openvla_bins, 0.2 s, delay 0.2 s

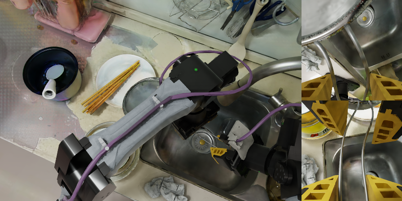R 167 109 637, -65 -16 75, 55 -77 32, 27. L 110 64 656, 16 45 88, 81 -57 14, 42. Camera 809, 1 -35 -94

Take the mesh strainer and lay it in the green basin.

128 128 128 128 128 128 0 124 122 118 136 131 127 151
